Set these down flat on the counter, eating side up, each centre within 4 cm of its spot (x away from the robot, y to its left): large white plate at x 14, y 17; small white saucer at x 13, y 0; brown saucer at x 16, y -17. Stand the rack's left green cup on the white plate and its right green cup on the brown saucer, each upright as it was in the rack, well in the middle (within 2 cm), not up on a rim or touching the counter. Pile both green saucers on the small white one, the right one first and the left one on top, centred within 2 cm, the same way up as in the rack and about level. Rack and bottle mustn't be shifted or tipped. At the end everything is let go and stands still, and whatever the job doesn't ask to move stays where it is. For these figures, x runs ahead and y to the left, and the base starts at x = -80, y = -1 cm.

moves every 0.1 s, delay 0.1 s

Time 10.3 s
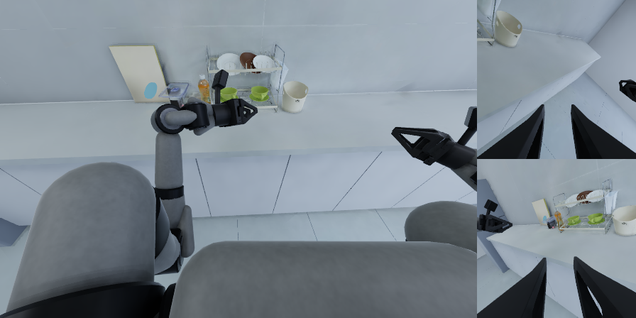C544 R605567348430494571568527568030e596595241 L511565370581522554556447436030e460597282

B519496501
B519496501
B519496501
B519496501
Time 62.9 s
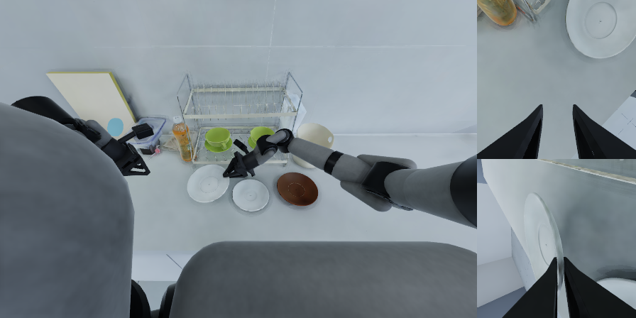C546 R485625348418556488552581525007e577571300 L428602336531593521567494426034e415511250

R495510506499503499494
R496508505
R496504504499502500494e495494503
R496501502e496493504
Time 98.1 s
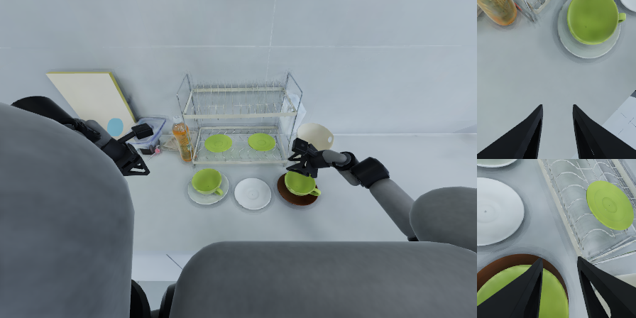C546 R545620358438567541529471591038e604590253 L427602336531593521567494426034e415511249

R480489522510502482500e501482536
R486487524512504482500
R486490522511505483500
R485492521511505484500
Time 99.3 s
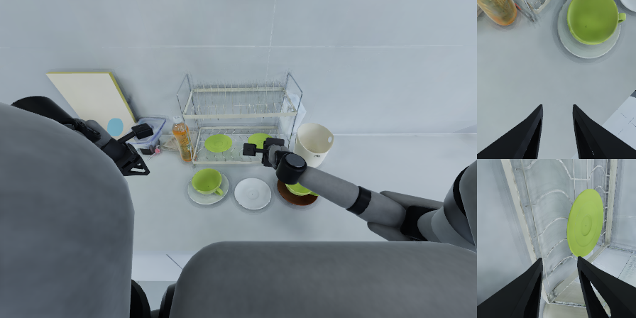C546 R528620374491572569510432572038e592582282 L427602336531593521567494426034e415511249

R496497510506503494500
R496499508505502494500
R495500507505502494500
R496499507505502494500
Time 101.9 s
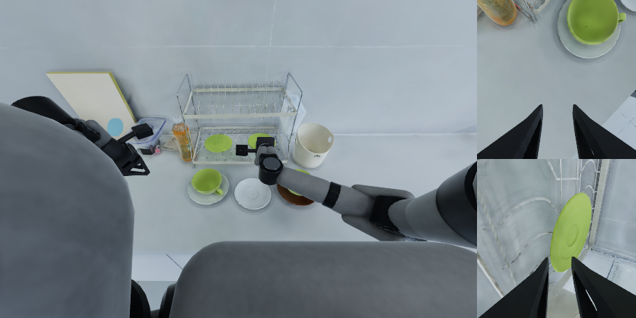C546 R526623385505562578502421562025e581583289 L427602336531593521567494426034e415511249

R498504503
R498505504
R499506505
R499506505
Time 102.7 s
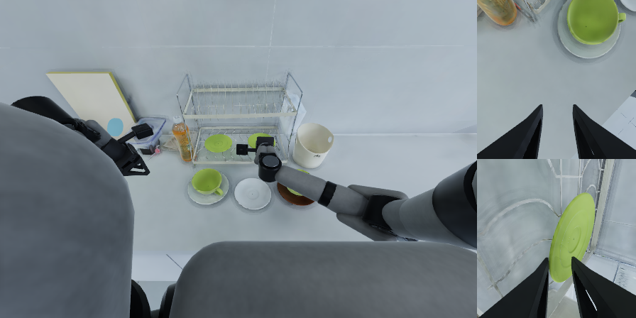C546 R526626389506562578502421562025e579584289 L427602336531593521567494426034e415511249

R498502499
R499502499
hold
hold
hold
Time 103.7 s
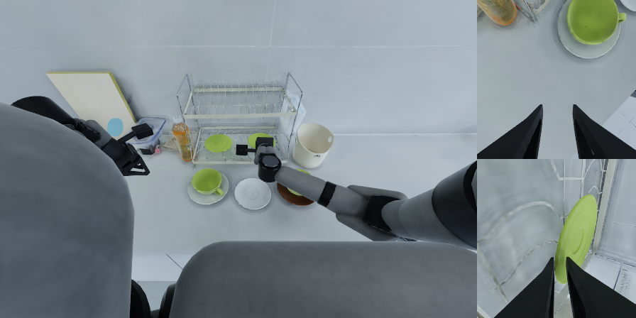C546 R526626388505562578503422562011e578584289 L427602336531593521567494426034e415511249

R499499500500500500492
R500499500500500500492
R500499500500500500492
R500490499505500500492
R499480497509500500492
R498478484510498500492
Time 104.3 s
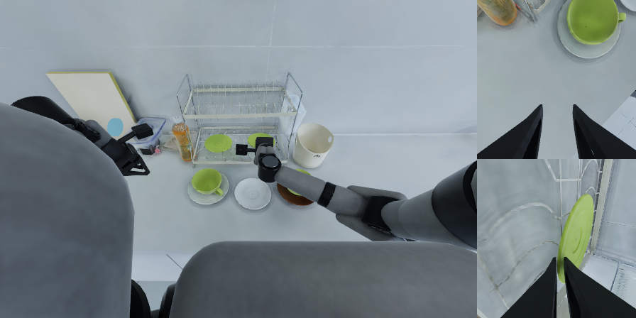C546 R526625388505560580503420560007e579585288 L427602336531593521567494426034e415511249

R497481472510496499494
R499490477506497499495
R501492477505497499495
R500489471505496500495
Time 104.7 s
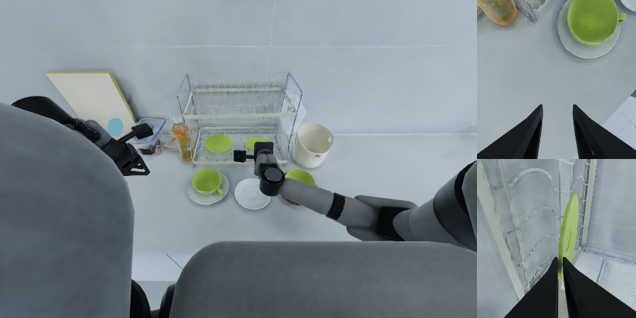C546 R523621379500553585501415553005e584586283 L427602336531593521567494426034e415511249

R497485467507495500495
R498491466505496500495
R499495464504496499495
R498494464504496499495
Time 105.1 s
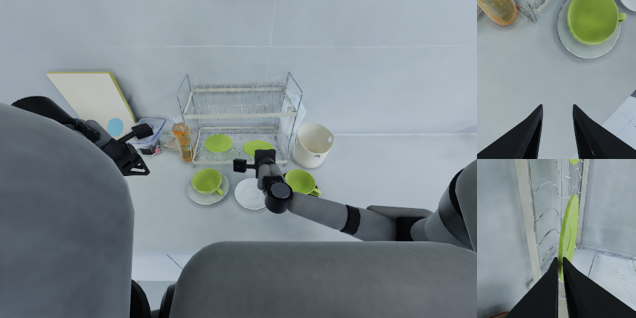C546 R521618366494547588498412547005e590586278 L427602336531593521567494426034e415511249

R498495465503496500495
R499497466503496500495
R499499466503496500495
R499504466501496499495
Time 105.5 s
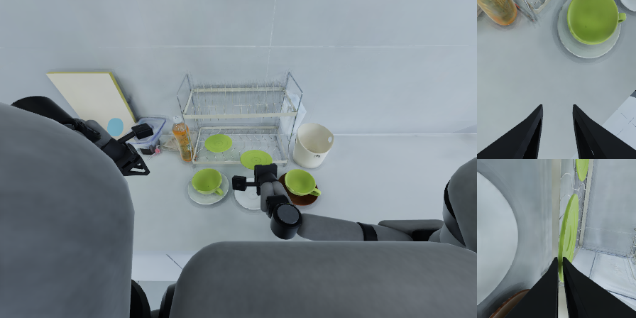C546 R519619351488546588495411545005e595585272 L427602336531593521567494426034e415511249

R499507467500497499495
R499508470500497499495
R500502482
R500502486500499499495
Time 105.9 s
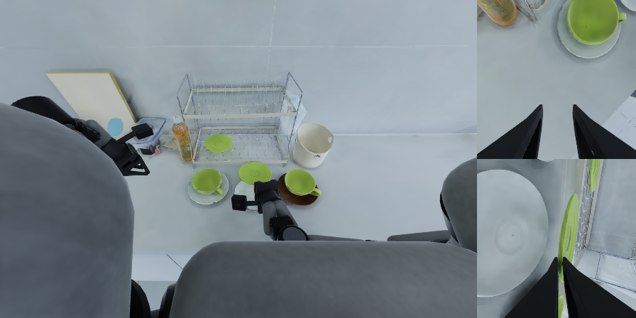C546 R518624338484548586491412547005e597585268 L427602336531593521567494426034e415511249

R500502486500499499495
R500502488
R501502490501499499495
R501501492
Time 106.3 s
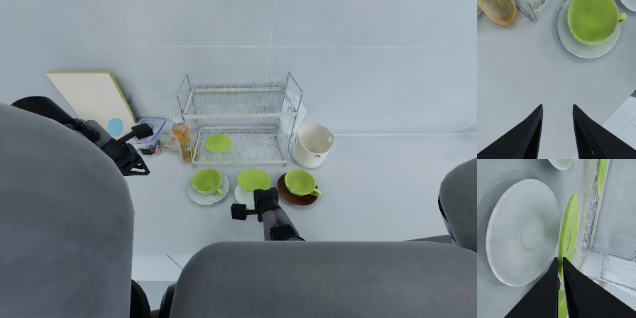C546 R517626333483549586490413548005e598585266 L427602336531593521567494426034e415511249

R501501493501499499495
R500500494
R500499494501499500495
R500499494
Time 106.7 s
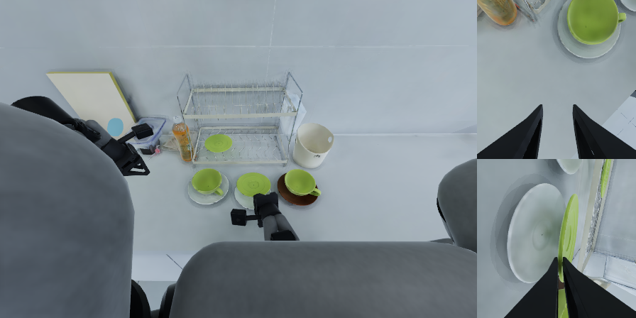C546 R517628330482550585489413548005e598586264 L427602336531593521567494426034e415511249

R501500494500499499495
R500498497
R501497500
R502496501
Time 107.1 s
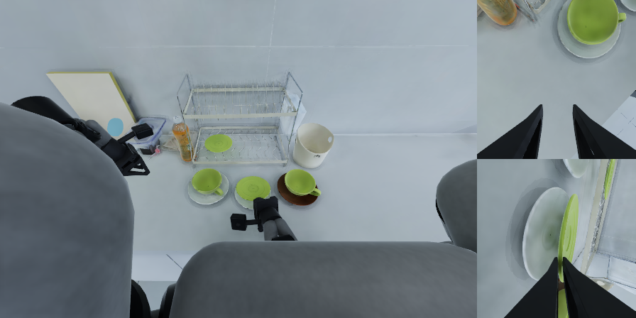C546 R516629327481551584488414549005e598586263 L427602336531593521567494426034e415511249

R502496501
R502497501
R501497501
R501497501
R500497501
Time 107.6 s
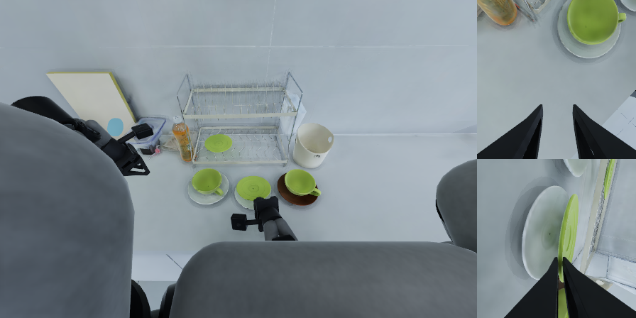C546 R517629328482550584488414549005e598586263 L427602336531593521567494426034e415511249

R500498500
R500498501
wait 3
R500501499501500500495
R499504498502500500495
R499504497
R499504497
R498503499502500501495
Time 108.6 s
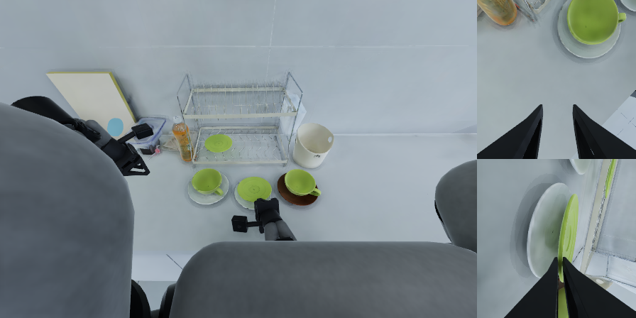C546 R518631327482549585487413548005e598586263 L427602336531593521567494426034e415511249

R498504500
R498505499
R498503498
R498500500
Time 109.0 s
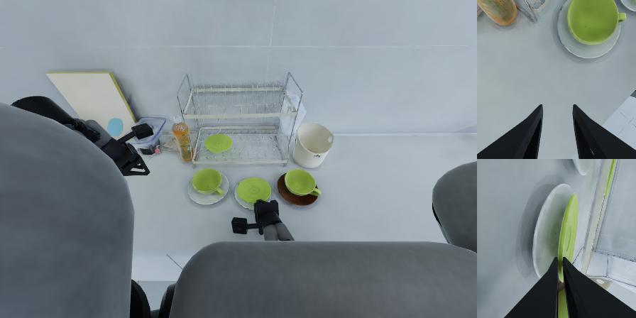C546 R517632327482547586487412546005e598588261 L427602336531593521567494426034e415511249

R498499500
hold
hold
hold
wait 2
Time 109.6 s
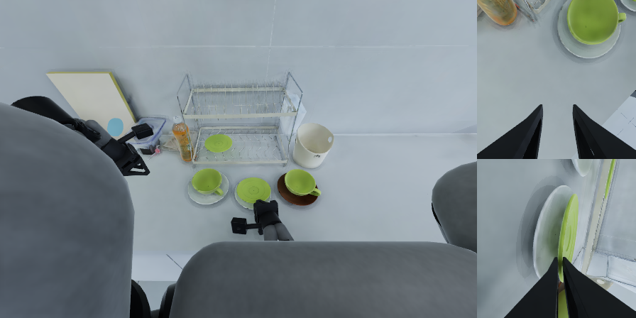C546 R517632327482547586488412546005e597588261 L427602336531593521567494426034e415511249

hold
R500499500500500500514 L501499500500500500492
R500499500500500500511 L500499500500499500492
R500499500500500500509 L500499500500500500495
hold
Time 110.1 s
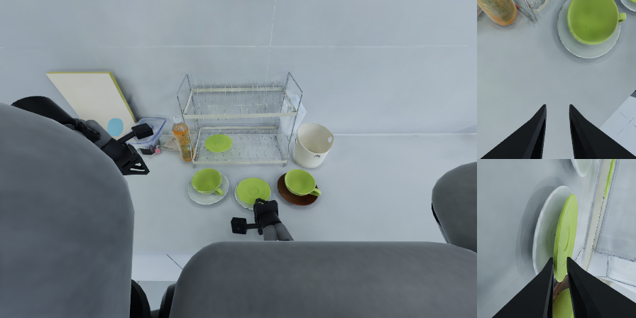C546 R517632327482547586488412546015e597588261 L427602336531593521567494426026e415511249

hold
hold
R500500499492500498500 L510502508503503505500
R501500498485500496500 L520505517506506509500
R501497497482500495500 L529507521508509510500
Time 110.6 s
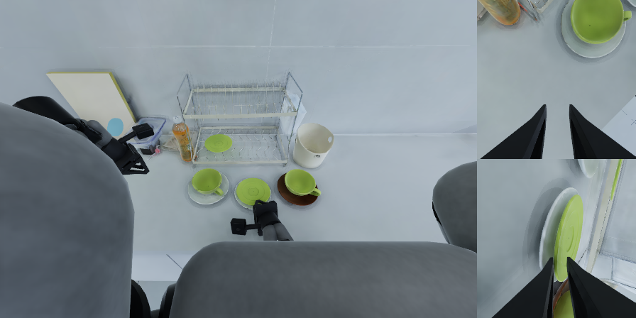C546 R517634326482554582486416552015e597587263 L428602337527593523567499425026e415511250

R502494498482500495500 L531507520508510510500
R502492493481500495500 L528508519508508510500
R503487491482500495500 L528507519508508510500
R510478499488499494500 L530508519508509510500
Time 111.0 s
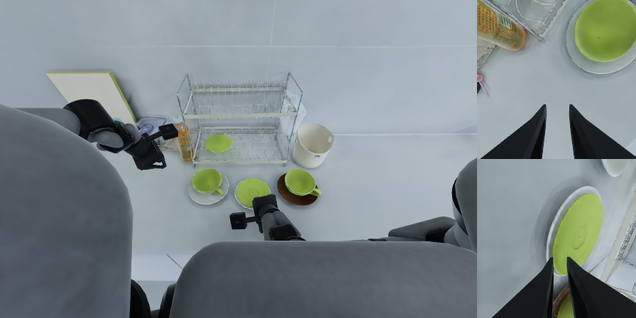C546 R517633323487575565481434573015e598579273 L438604346517593532557518420026e415515257

R519473507494499492500 L530509519508509510500
R526475518499500491500e512466511 L527509516507507508500
R529483522501500490500e513472504 L524508512506506507500
R529486524502500491500 L520508511506505507500
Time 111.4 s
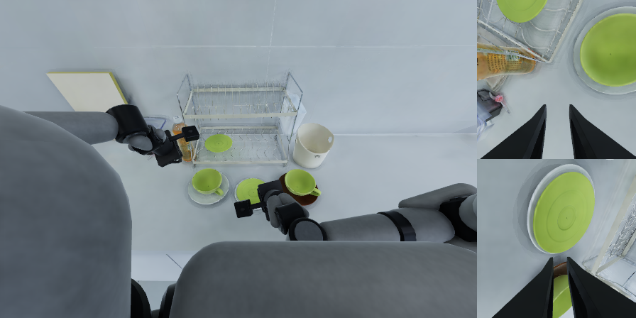C546 R524624327494580559475441577015e600566281 L448607354508591542545534418026e416519265

R530486523502501491500 L521508511506505506500
R532484524502502491500 L522508511506506506500
R532486521501502490500 L521508511506505506500
R522491513501502494500 L513506507503503504500
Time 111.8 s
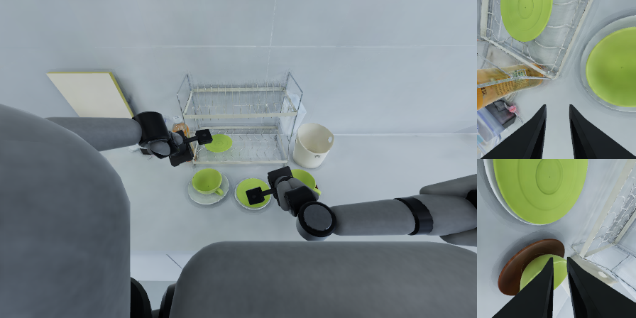C546 R534618336503578562468442575015e604558281 L455609359503587550536546419026e417524272

R523491512501503494500 L513506507503503504500
R529490513501503493500 L512507510505503506500
R536488516501504491500 L517509513507504506500
R526490512501503494500 L514508507504503504500
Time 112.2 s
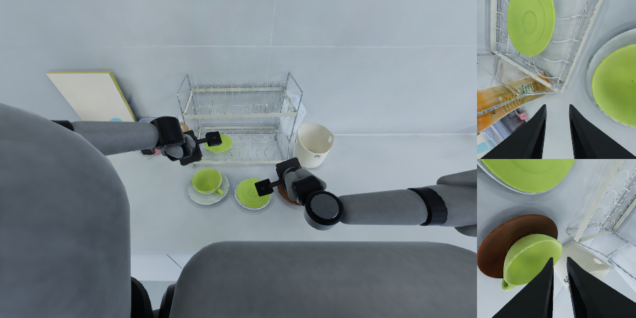C546 R543614342511576564466443574015e607552280 L460611363500583556530554421026e420528277

R526492508500504494500 L512507507504502504500
R531490508501504494500 L512507511506502506500
R539488511501505492500 L518509513506504506500
R527490508501504495500 L513508507503503504500
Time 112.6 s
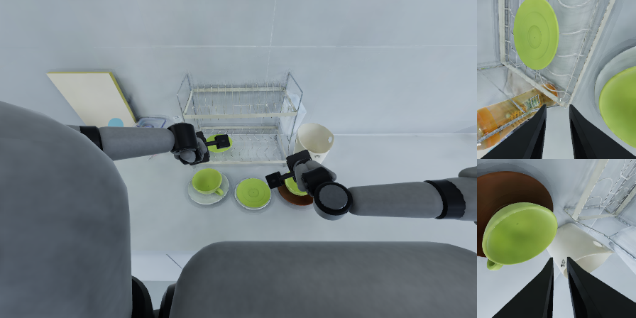C546 R553611346520573565464444575015e609546278 L465613368496578562523561425026e422533282

R526490506501504495500 L512506508505502504500e505518509
R532490506500504494500 L513507511507502505500e507522510
R539488507501505493500 L518510510506503505500
R529490506501504495500 L515505508504502503500
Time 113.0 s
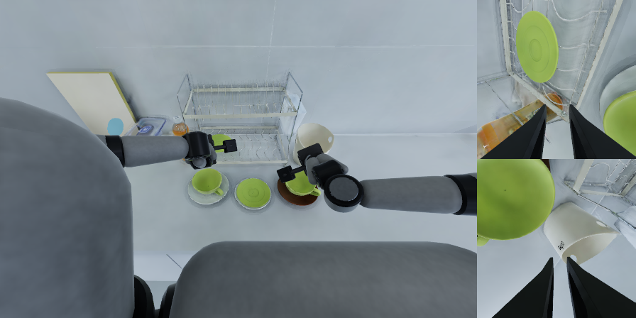C546 R563606350527570566463445575015e612541275 L471616371494573568516568428026e425539286

R523494502500504496500 L510502508504501503500
R521493502500503497500 L508504507504501503500
R522492503501503497500 L508505506504501503500e505517504
R519493502500503497500 L507504504503501503500e503516502
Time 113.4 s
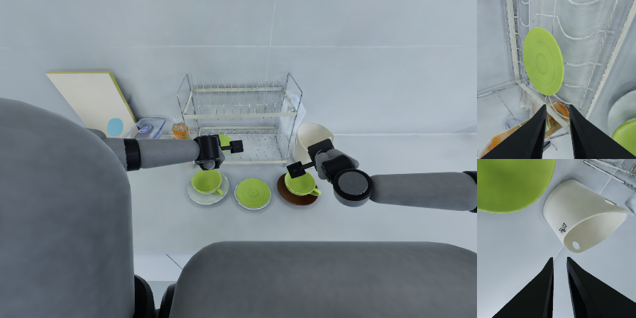C546 R572604351533568565464446576015e613537272 L474617375492568573512573433026e428543290

R514495501500502498500e499487498 L506505502501501502500
R511494501e499487499 L509502502501501501500
R511494502501501498500 L507500503502501501500
R510495501500502498500 L503502503
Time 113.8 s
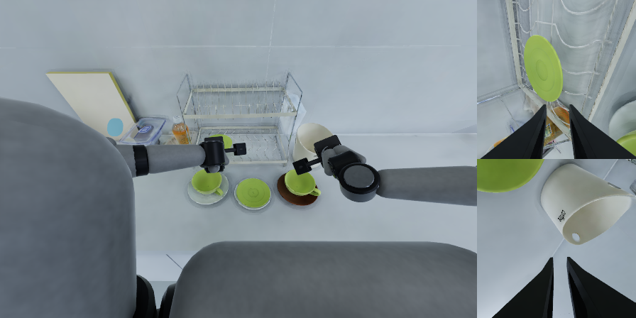C546 R576602353536567565464445576015e613533271 L477618376491566575509575435026e430548290

R511497500500502498500 L502502503502500501500e501511499
R511497500 L503501503e501512499
R509498499 L504503499
R506499498 L505501499
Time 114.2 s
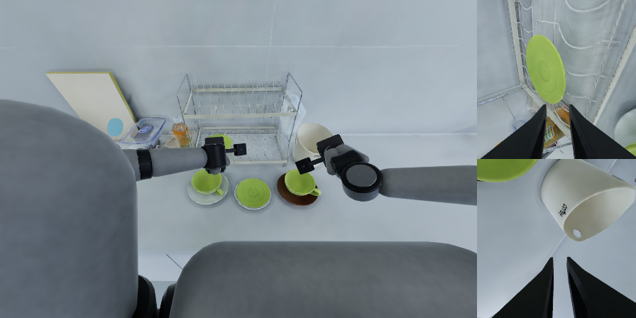C546 R578601353537566565464446576015e614533270 L477619377490564576508577436026e430551291

R503498499 L503498500
R503499499 L502498500
R503499499 L502498500
R503499499 L502498500
R502499499 L501499500
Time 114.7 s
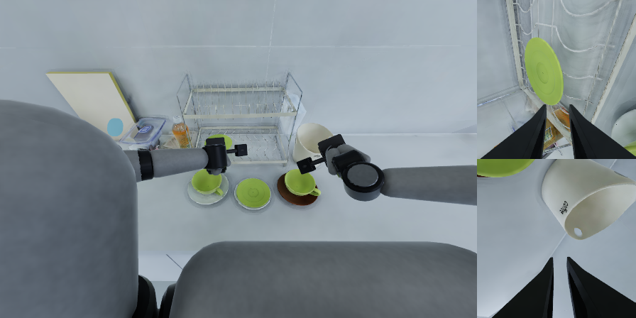C546 R579601353538566565464446576015e614532270 L478619377490564576508577436026e430551291

hold
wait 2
L501500502501501501500
L501503504
L501506505
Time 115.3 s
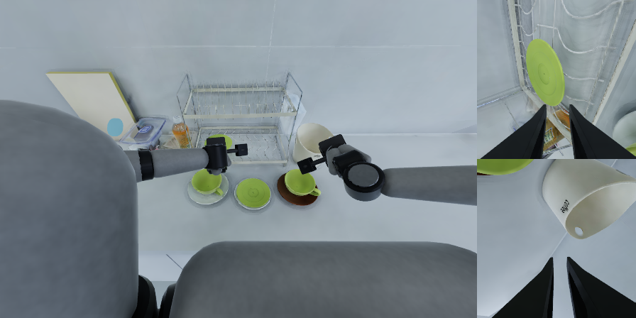C546 R580601353538566564464446576015e614532270 L478619377491563577507577437026e431552291

L499508505
L500506503
L500504504500501500500
L499505505
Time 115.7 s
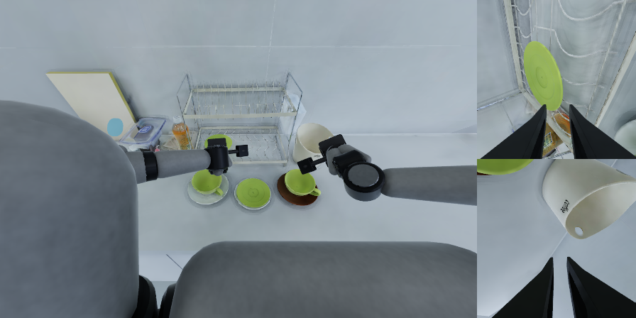C546 R580601353538566564464446576015e614532270 L479621379491563577507577437026e432553292

L498506506e500507499
L499506506e501508499
L499506503499501500500
L499506503
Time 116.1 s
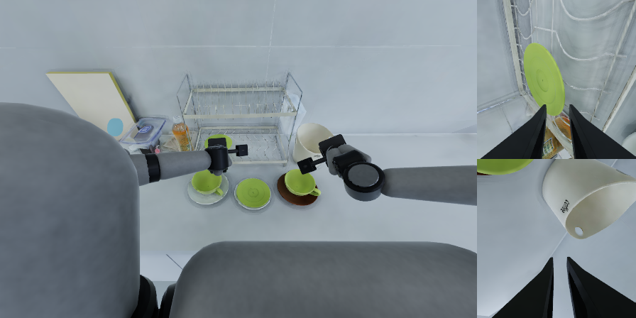C546 R580601353538566564464446576015e614532270 L479623381491563577506577437026e433555292

L498505505
L499506506
L500506506500501500500
L500504505
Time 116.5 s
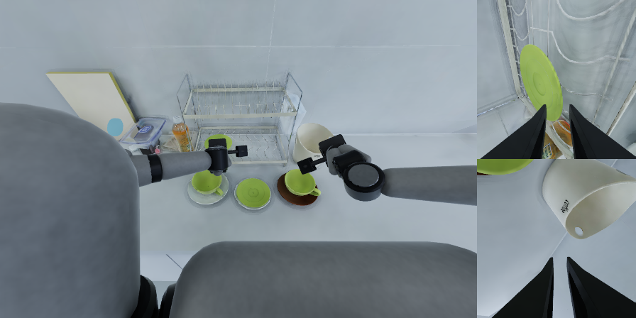C546 R580601353538566564464446576015e614532270 L479625382491564577506577437026e433556292

L499504505
L498504506
L498505506
L498506506
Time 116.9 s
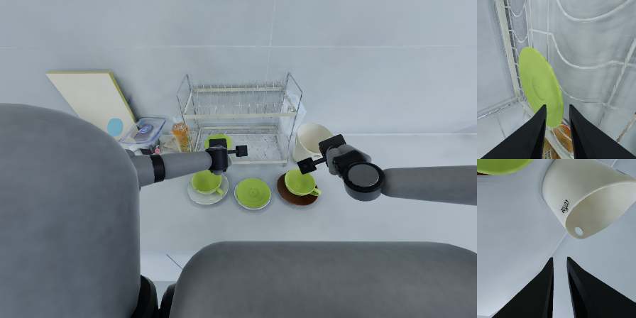C546 R580601353538566564464446576015e614532270 L479626384492563577505577437026e435557293

L499504504
L499502502
hold
hold
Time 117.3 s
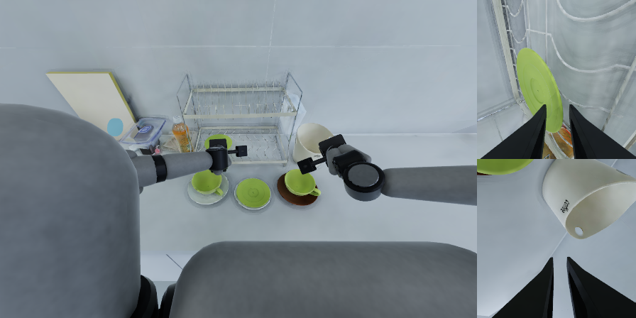C546 R580601353538566564464446576015e614532270 L479627386492563577505577437026e435558293

hold
hold
hold
hold
hold
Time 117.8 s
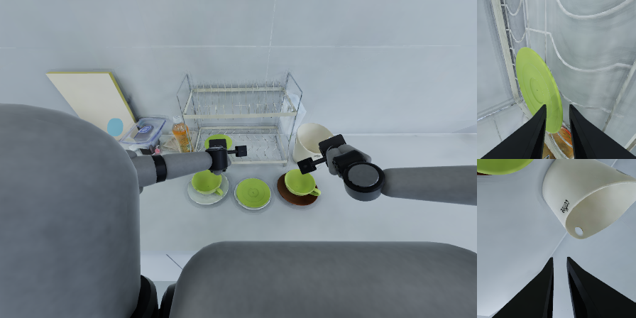C546 R580601353538566564464446576015e614532270 L478628386492564577505577437026e435558293

L500499500500500500474
L500499500500500500474
L500499500500500500487
L500500500500500500492
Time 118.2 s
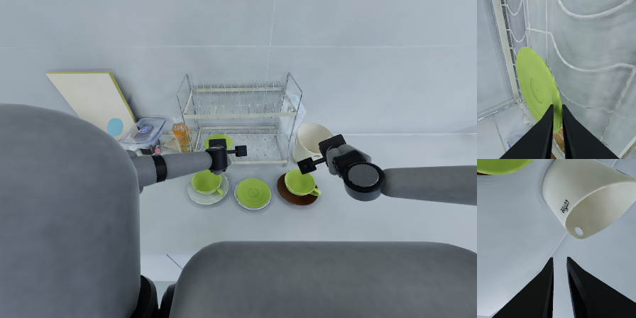C546 R580601353538566564464446576015e614532270 L478627386492563577505577437009e435558293

L500500500500500500492
L500500500500500500492
L501490497505501500492
L502479496510502500492
L509476484509508499492
L510479475506512500494
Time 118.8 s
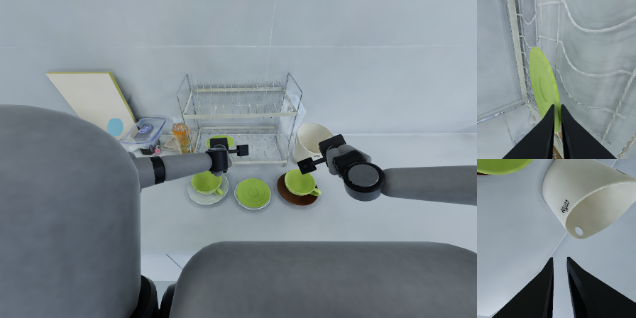C546 R580601353538566564464446576015e614532270 L481623385496558582505582443007e434558292

L507486477504510500495
L508482481505510500495e483492484
L513480477504513499495e482490482
L515486473502513498495
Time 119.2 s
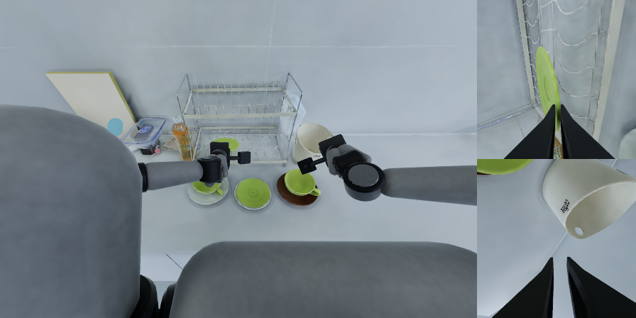C546 R580601353538566564464446576015e614532270 L486618375509553584497585447006e427554286

L511492472501512500495
L513492469501513501495
L517487470503513500495
L516487473504512500495e490491486
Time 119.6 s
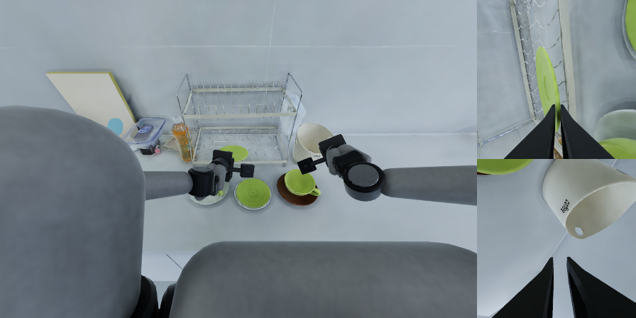C546 R580601353538566564464446576015e614532270 L492618362525554580488584447006e422550281

L516492471503512500495e491494486
L516500466500512500495
L510501476500508501495
L510502478501507500495
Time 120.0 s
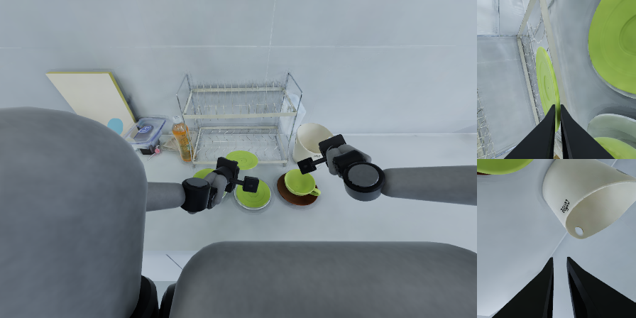C546 R580601353538566564464446576015e614532270 L498618350538553576479585451006e419548277

L513504476503508500495
L515507470502509500495
L512504478501507499495e497507492
L509502485502505499495e497509492
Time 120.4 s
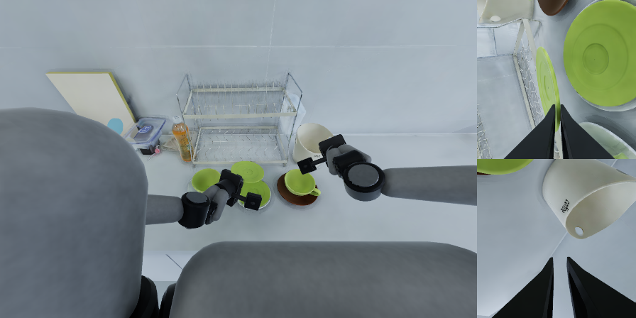C546 R580601353538566564464446576015e614532270 L503621341545553572473585455006e419549275

L506505485502503499495
L505507484501503499495
L505505487502503499495
L503503492502503500495
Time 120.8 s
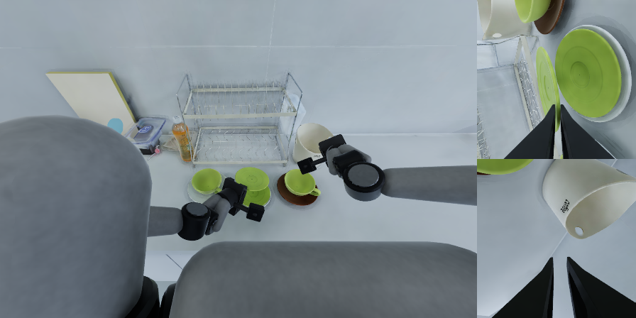C546 R580601353538566564464446576015e614532270 L506624335549551570472586457006e418552273

L503502493
L504500494502502499495e498507494
L505500494e498508493
L503501494501501499495
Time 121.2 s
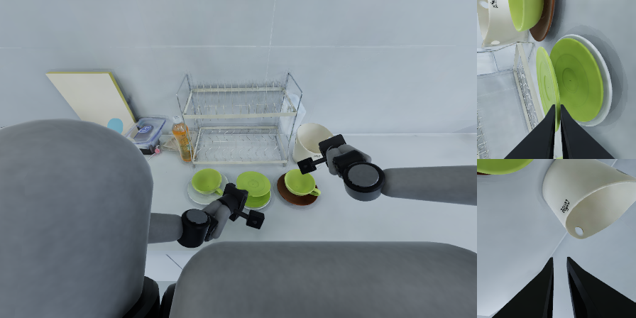C546 R580601353538566564464446576015e614532270 L507627332551550570471587459006e418554272

L502499494
L501497497501501499495
L501496499
L500496499
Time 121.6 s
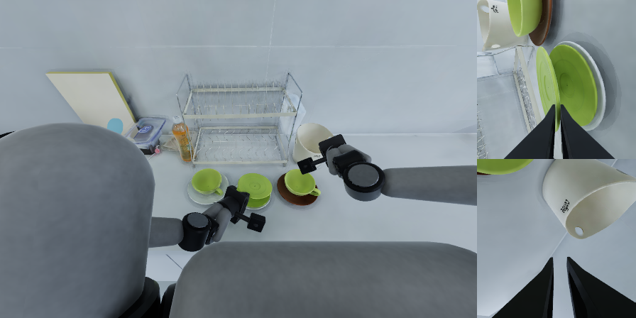C546 R580601353538566564464446576015e614532270 L508628330553550569471587460006e418556271

L499496500
L499496501
L499496500
L499497500
